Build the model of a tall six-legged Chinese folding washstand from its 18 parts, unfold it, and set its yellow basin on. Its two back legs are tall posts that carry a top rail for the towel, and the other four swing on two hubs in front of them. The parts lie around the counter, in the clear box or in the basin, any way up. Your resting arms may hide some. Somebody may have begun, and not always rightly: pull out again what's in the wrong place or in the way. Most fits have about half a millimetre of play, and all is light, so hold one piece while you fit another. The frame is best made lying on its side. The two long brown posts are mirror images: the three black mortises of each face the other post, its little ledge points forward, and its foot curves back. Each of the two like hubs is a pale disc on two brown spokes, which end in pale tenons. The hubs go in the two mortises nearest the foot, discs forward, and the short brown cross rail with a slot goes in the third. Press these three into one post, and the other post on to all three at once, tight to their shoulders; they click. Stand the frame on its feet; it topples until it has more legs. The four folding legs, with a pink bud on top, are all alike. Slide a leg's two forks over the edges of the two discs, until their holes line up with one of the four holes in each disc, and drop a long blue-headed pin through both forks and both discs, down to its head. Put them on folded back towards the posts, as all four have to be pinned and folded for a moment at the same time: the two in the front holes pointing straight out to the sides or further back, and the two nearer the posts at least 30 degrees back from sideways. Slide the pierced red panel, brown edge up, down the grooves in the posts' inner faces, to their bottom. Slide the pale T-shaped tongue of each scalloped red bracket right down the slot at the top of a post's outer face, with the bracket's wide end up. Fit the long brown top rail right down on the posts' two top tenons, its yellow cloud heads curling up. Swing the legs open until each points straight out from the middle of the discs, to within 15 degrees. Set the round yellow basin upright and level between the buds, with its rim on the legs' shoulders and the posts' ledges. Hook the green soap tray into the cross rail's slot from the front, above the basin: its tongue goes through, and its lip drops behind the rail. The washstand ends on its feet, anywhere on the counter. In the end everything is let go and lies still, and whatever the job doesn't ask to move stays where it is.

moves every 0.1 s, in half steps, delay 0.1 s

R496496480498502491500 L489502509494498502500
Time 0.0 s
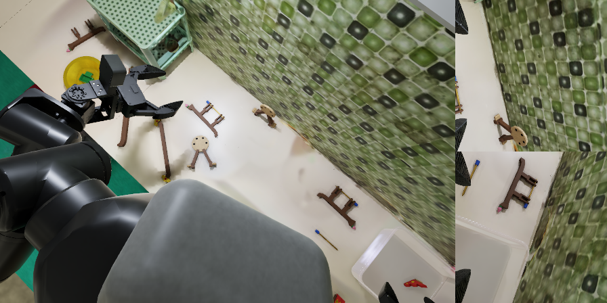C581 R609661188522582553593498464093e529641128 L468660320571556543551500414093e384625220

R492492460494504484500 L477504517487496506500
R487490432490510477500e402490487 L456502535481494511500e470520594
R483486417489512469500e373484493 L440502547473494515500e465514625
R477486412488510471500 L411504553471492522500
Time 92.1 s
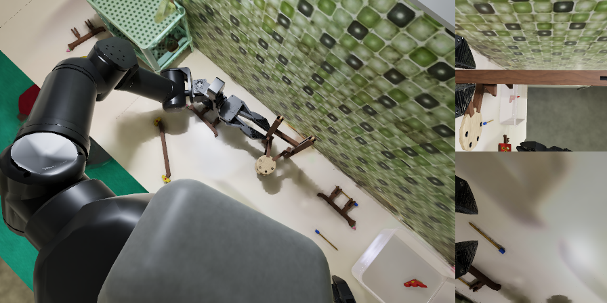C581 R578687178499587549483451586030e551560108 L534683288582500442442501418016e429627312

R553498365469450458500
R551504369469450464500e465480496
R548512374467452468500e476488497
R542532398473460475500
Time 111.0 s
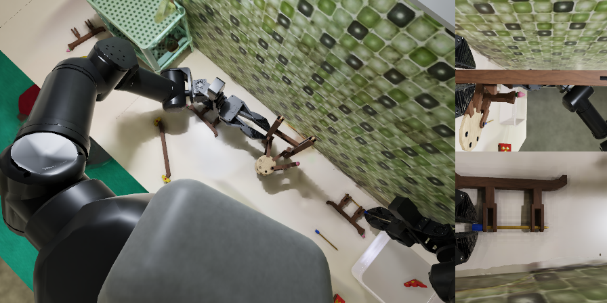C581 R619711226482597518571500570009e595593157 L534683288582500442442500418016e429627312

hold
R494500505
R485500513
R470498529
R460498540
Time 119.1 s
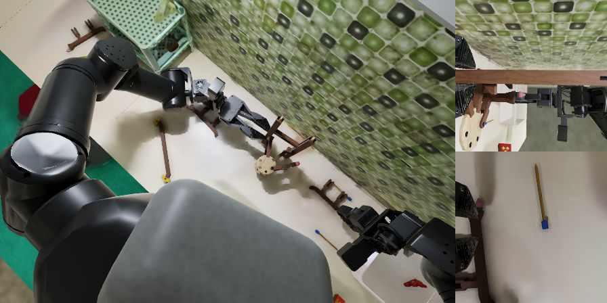C581 R592701224499600501433498574022e596584159 L534683288582500442442500418016e429627312

R468498485491422492500
R467498483489422494500
R467496483488420495500
R467496483487420498500
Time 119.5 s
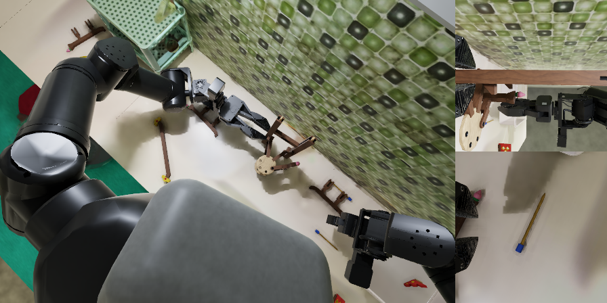C581 R586700220506600495403507525022e597582168 L534683288582500442442500418016e429627312

R467498483487422498500
R467498483485422497500e498480565
R464498483482422500500e495478571
R470496481483426502500
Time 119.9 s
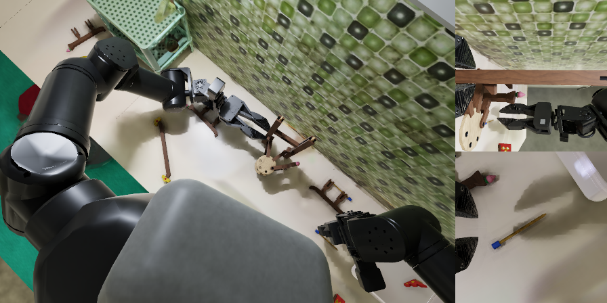C581 R580700216512599489405508468022e597579179 L534683288582500442442500418016e429627312

R472498482483432502500
R476498484486448502500
R481498490490462504500
R492500494496482501500
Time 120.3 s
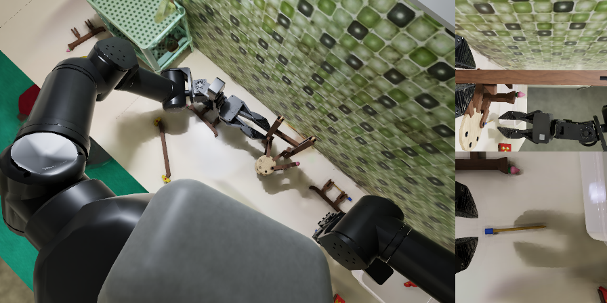C581 R575700214516598485427501431022e596577189 L534683288582500442442500418016e429627312

R497500497e496490514
Re496490511
hold
hold
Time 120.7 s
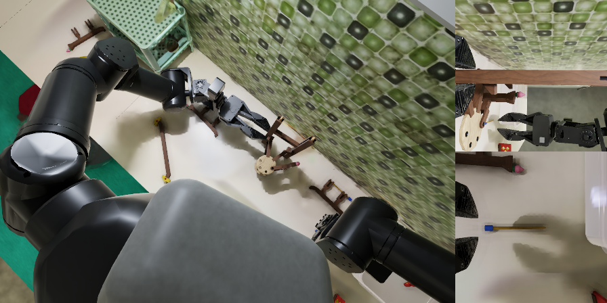C581 R574700213517597485431500428022e595575191 L534683288582500442442500418016e429627312

hold
hold
R500510497
R502522496
R505536493
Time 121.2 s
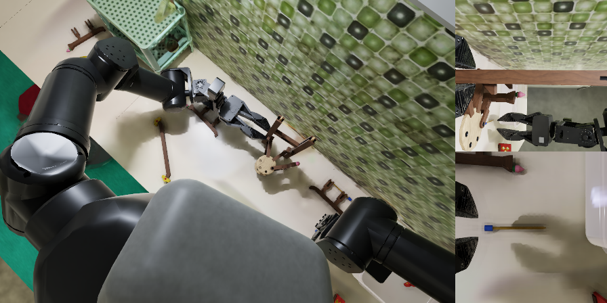C581 R574701213517597485431501428022e595576192 L534683288582500442442500418016e429627312

R505546490
R506544489
R505538488
R503526492e498514513
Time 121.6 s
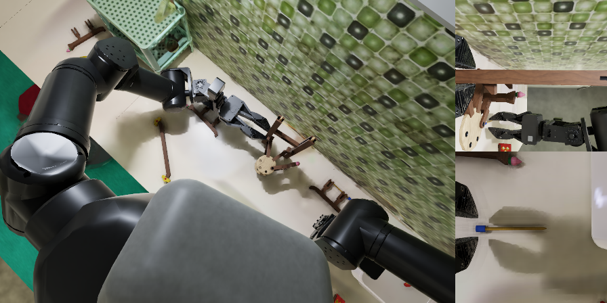C581 R576708212517597485431501427022e595580193 L534683288582500442442500418016e429627312

R502518493e498508513
R503508497
R502504499
hold
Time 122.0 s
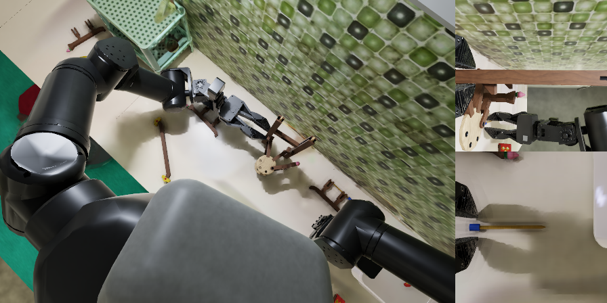C581 R576711211517597485431500428022e595582194 L534683288582500442442500418016e429627312

hold
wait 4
R500500500499500498478
R501500502499498498478
R501500502500498500485
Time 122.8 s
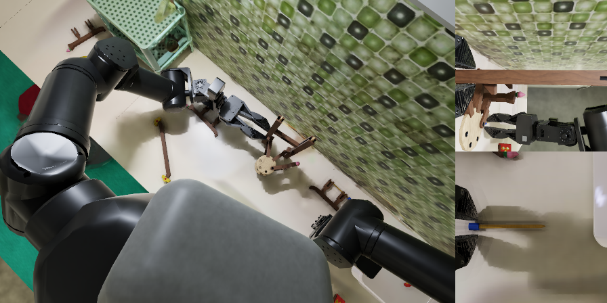C581 R576712211517597484431500427012e595582194 L534683288582500442442500418016e429627312

R500500500500500500493
R500500500500500500493
R500500500500500500493
hold
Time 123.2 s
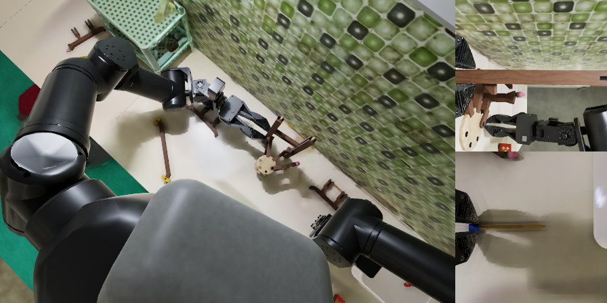C581 R576712211517597484432500427008e595582194 L534683288582500442442500418016e429627312

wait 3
R500488500
R500476500
R495458510505502506493
R489446518511502509493
R480440535522502516493
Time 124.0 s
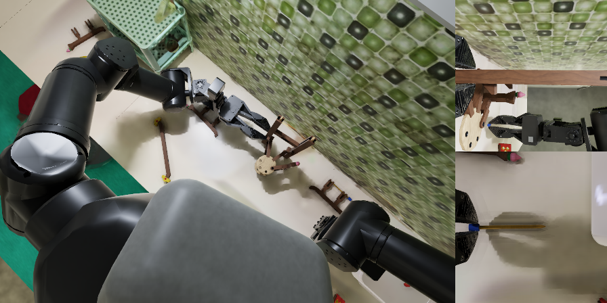C581 R575706212515598486431500428008e595578190 L534683288582500442442500418016e429627312

R467438547531502524493
R460438555536504530493
R454440560539504533493
R454440563540506534493
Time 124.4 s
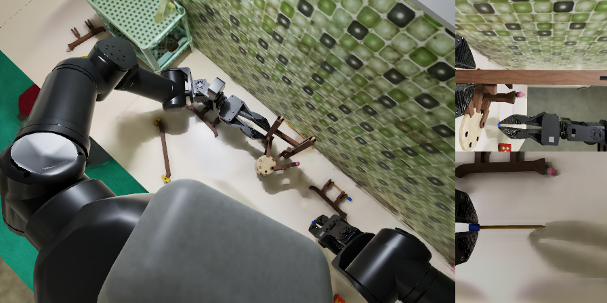C581 R567694222496600508430502429008e596570170 L534683288582500442442500418016e429627312

R453440562541506536493
R454442563541506536493
R453442562540506537493e468538408
R454442560539506535493e472538431
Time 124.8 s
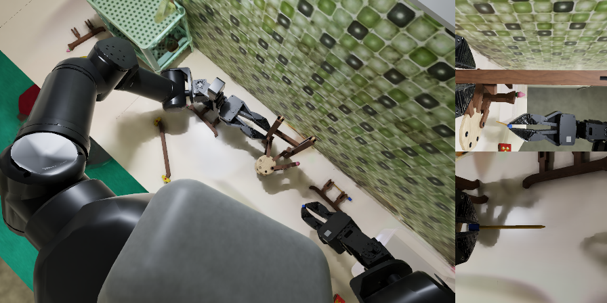C581 R556682236471588537427504432008e592575146 L534683288582500442442500418016e429627312

R459444562539506535493
R456446562537504537493
R456452556535504538493
R458454555534504537493
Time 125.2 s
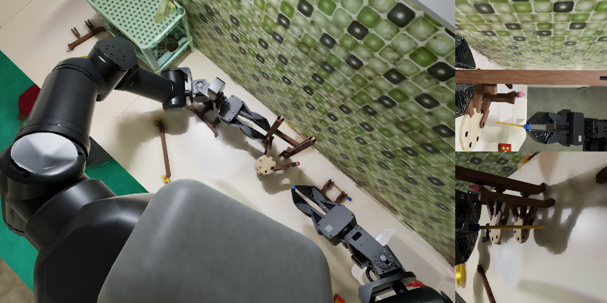C581 R546669250451563560424504435008e589580139 L534683288582500442442500418016e429627312

R456458554534502537493
R461472544527500532493
R468490533519500526493
R479502521513502515493
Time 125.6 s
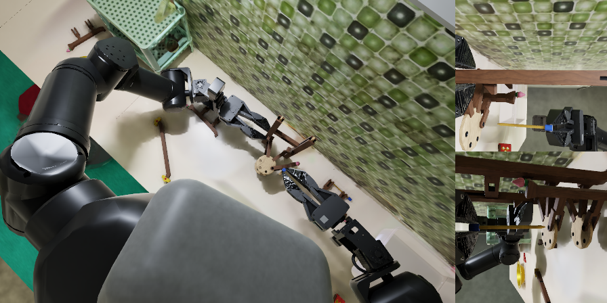C581 R537659261440533573423501436008e593583149 L535683288582500442442500418016e429627312

R488510510507500508493
R495508504
hold
hold
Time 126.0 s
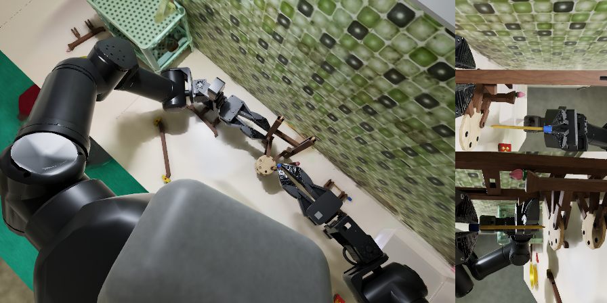C581 R535660263438527574423500436008e595587155 L535683288582500442442500418016e429627312

hold
R501502502
R501504502
R501510502
R501512502
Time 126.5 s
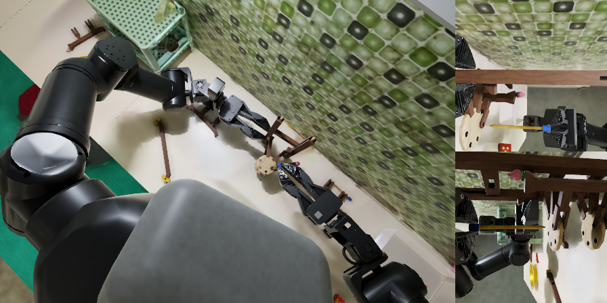C581 R535661263438527574423500436008e595587156 L535683288582500442442500418016e429627312

R502514499
R500512500
R500512500
R500510500
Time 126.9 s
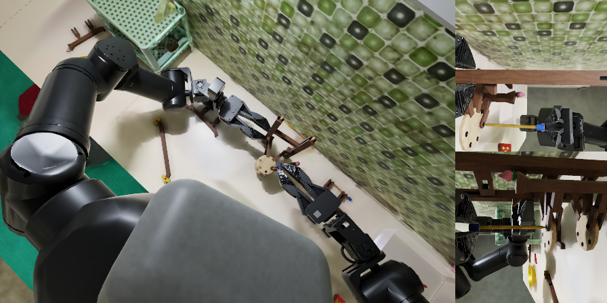C581 R536663263438527574423499436008e595588157 L535683288582500442442500418016e429627312

R500510497
R499508498
R500506500
R500504500
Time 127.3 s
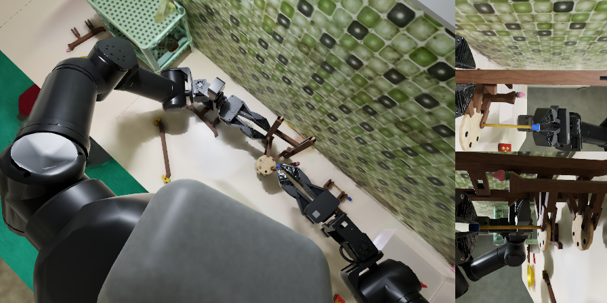C581 R536665263438527574423499436008e595589158 L535683288582500442442500418016e429627312

hold
hold
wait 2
R500506500
R500514500
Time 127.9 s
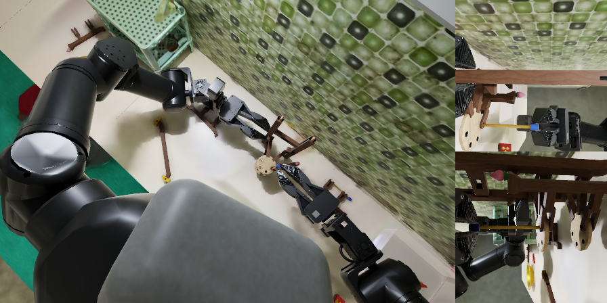C581 R536665263438527574423500436008e595590159 L535683288582500442442500418016e429627312

R500524500
R499532498
R500536497
R500536497
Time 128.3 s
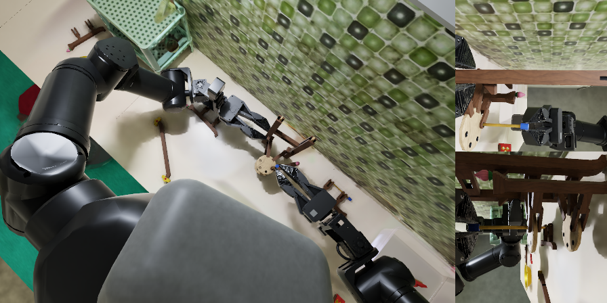C581 R536670263438526574423500436009e596592162 L535683288582500442442500418016e429627312

R502536499
R500536500
R499538498
R500538497
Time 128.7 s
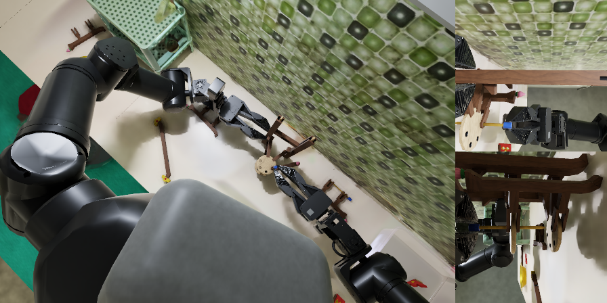C581 R536677263438526574423500436009e595597165 L535683288582500442442500418016e429627312

R500534497
R500530497
R499520498
R500514500
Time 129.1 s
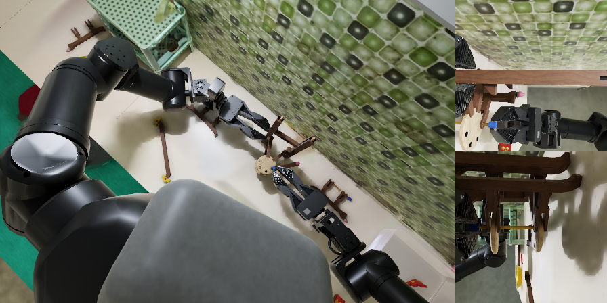C581 R536682263438526574423500436009e595601168 L535683288582500442442500418016e429627312

R502508499
hold
hold
hold
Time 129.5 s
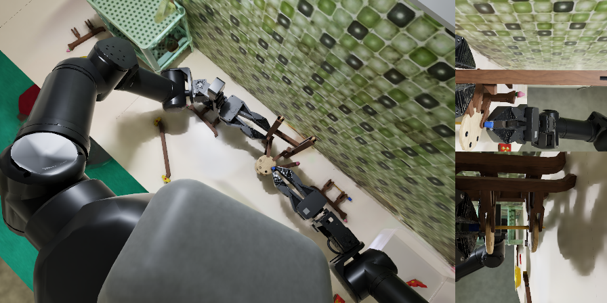C581 R536684263438526574423500436009e594602169 L535683288582500442442500418016e429627312

R500502500499500498514
R499500498499500498507
R499498498500500500505
hold
hold
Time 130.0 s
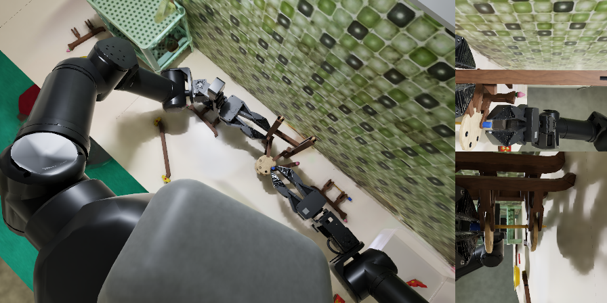C581 R536684263438527574423500436015e594602169 L535683288582500442442500418016e429627312

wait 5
R506498492
R512496487
R520488475
R527480467499498496500
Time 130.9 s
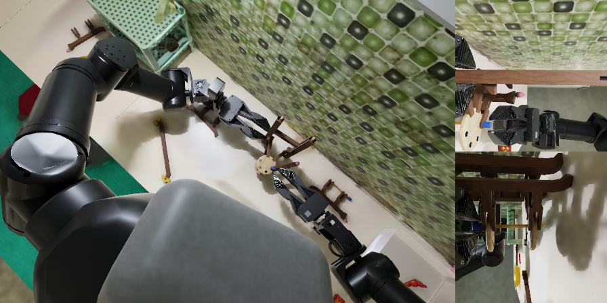C581 R537683261438527574423499436015e594600166 L535683288582500442442500418016e429627312

R527466455498492489500
R525452449498486483500
R524432445498478476505
R520420440496472471505
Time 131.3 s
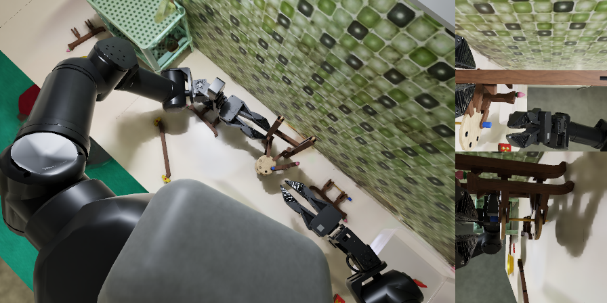C581 R542677250435535567429504430015e593592153 L535683288582500442442500418016e429627312

R518406445499470472508
R520402446499466472506
R521410472500470476508
R524420498500478479505
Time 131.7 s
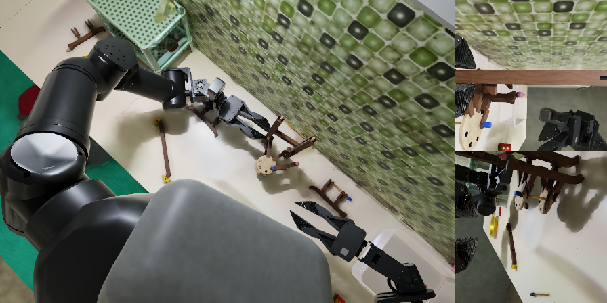C581 R545662235429551548450511414023e585585132 L535683288582500442442500418016e429627312

R526446533493488482505
R528464569490498488500
R528484600484506490500
R532498620481514490500
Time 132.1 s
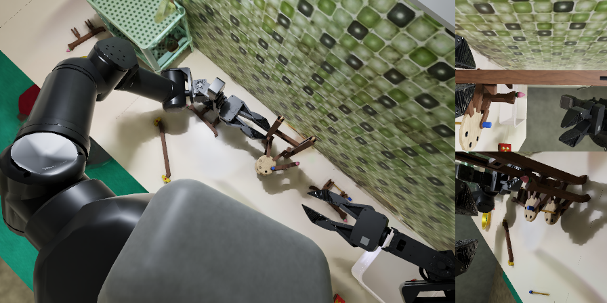C581 R550653244432561541455510411027e588579138 L535683288582500442442500418016e429627312

R527504617481516490500
R523504607485514492500
R517502581489510494500
R514502562492508497500e500470574
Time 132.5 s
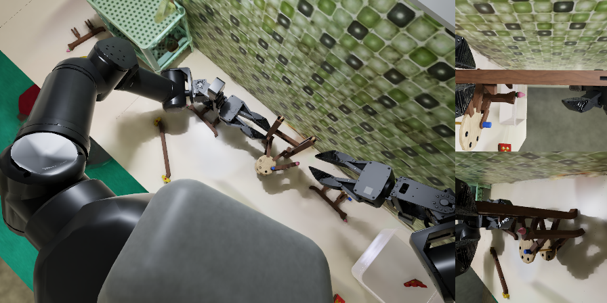C581 R555653266440569540446502416028e595565163 L535683288582500442442500418016e429627312

R506502532496506498500e498482541
R504502510
hold
hold
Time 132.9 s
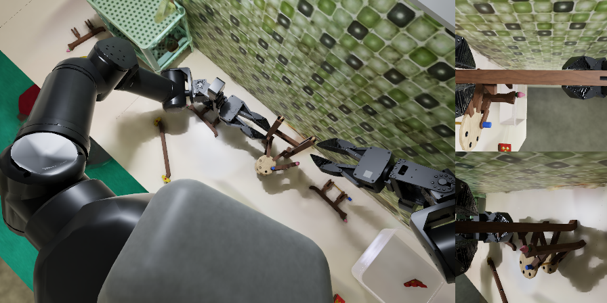C581 R557653272442571541443500418028e595562171 L535683288582500442442500418016e429627312

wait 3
R495506504
R490512506
R482520510
R478524514497500500500
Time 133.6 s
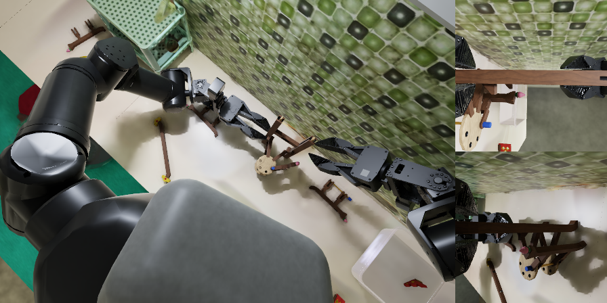C581 R555655273443571541443501418028e595562173 L535683288582500442442500418016e429627312

R478524514
R482522513
R489518509
R492512507
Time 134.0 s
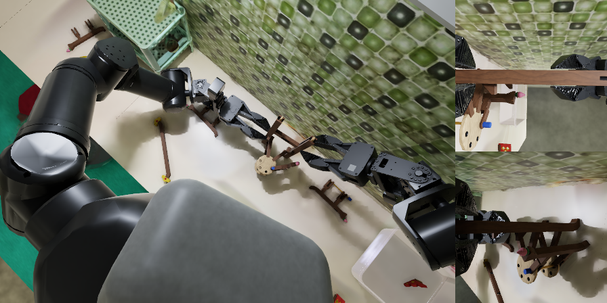C581 R552659276443572540443500418028e595563178 L535683288582500442442500418016e429627312

R495506504
hold
R498500501501500502473
R498500501501500502472
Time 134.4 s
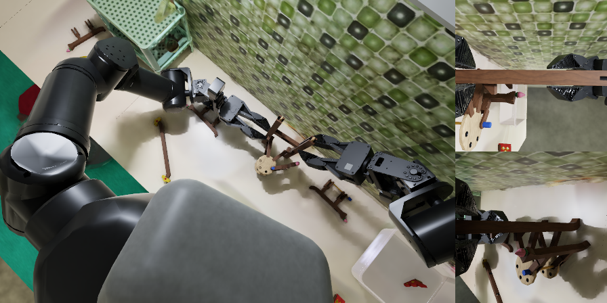C581 R551660276443572540443500418024e595564179 L535683288582500442442500418016e429627312

R501500502500500500480
R502500499500500500485
R502500499500500500485
R500500500500500500485
R500500500
R502502499
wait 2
L497500500500500503524
L497500500500500503524
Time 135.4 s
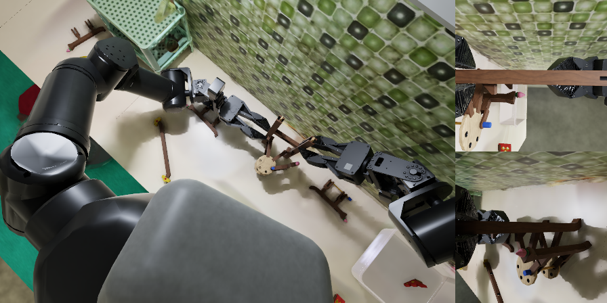C581 R551660277443571540443500418016e595564179 L534683288582501443443500418017e429627312

L498496501502500499521
L506484500500500494509
L506486500
L506486500
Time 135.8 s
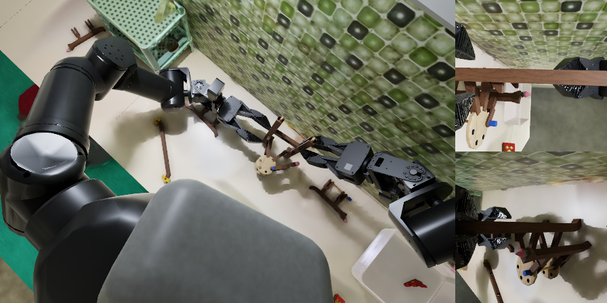C581 R551660276443571540443500418016e595564179 L533685288582503443443499418039e428626312

L506486500
L506486500
L506486500
L506486500
L506486500
L504488502
L503492500
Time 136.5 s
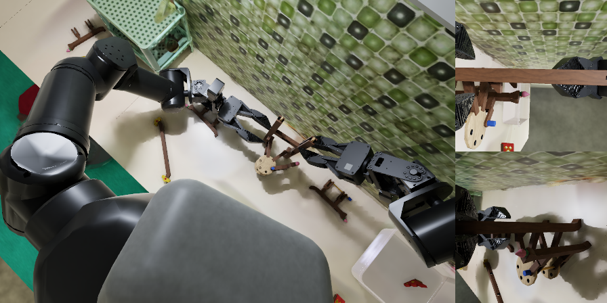C581 R551660276443571540443500418016e595564179 L534685288582502443443499418039e428627312

L503494500
L503494500
L501494502
L501494502
L503494500
L503494500
L501496502
L501496502
L501496502
L501496502
L492496507
L485496513
L470498523
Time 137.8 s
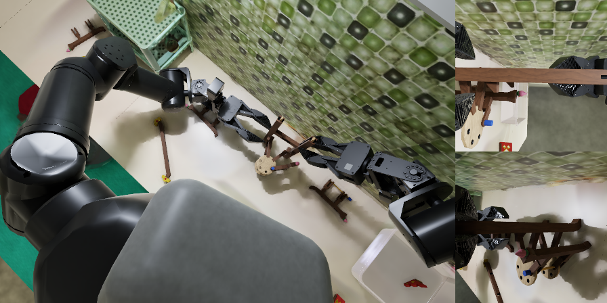C581 R551660276443571540443500418016e595564179 L533683289582501442442500418039e427626312

L461502528
L449502520501494507500
L441500511499492511500
L430496486497486518500
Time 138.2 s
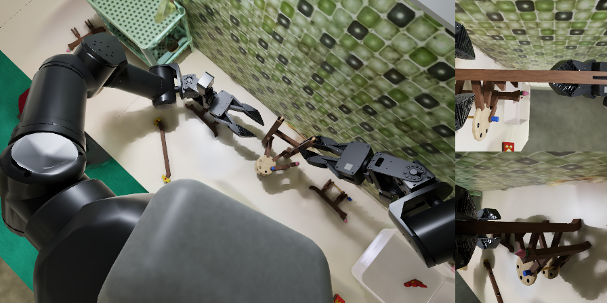C581 R551660276443571540443500418016e595564179 L525683293583503445445498417039e421623313

L430494471497480524500
L423488453495476525500
L423486450494472524500
L422486443493470522496
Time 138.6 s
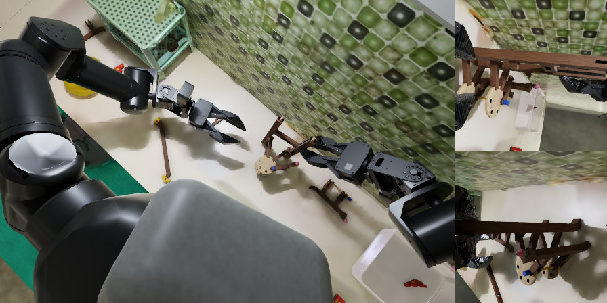C581 R551660276443571540443500418016e595564179 L512683288589517459460489409039e404610313

L421490442491468521500
L419490440489468518495
L421492442489466515500
L419492461500472513500
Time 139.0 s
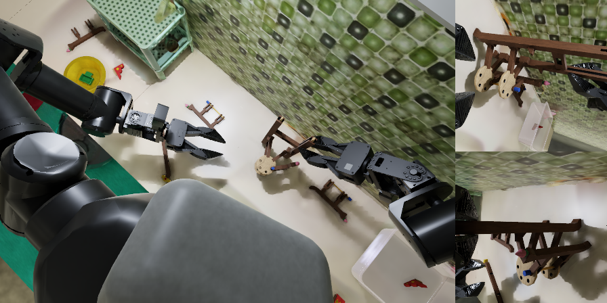C581 R551660276443571540443500418016e595564179 L497681278594527480484481403035e390598307

L416494480510478512500
L414496526530490514500
L411498550546504516500
L411498593561514519495
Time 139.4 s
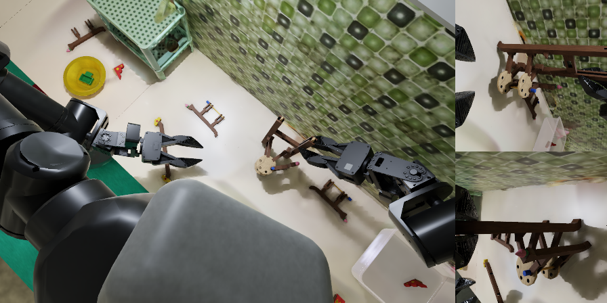C581 R551660276443571540443500418016e595564179 L480680277593537494495495400034e382588301

L416494607568522521495
L415492618571528521495
L412494618569530522500
L410496622568532523500
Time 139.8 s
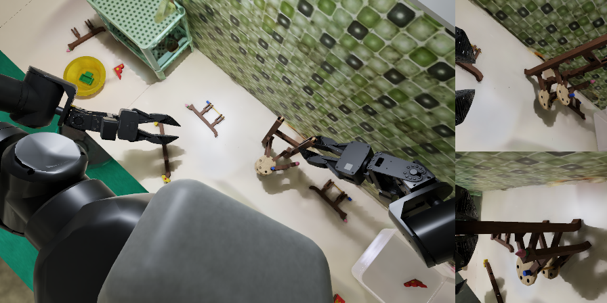C581 R551660276443571540443500418016e595564179 L462680296586552498475538411029e375572291

L412494618565536523500
L413492620565538523500e484486463
L412492618563540525500e485498471
L413490620561542524500
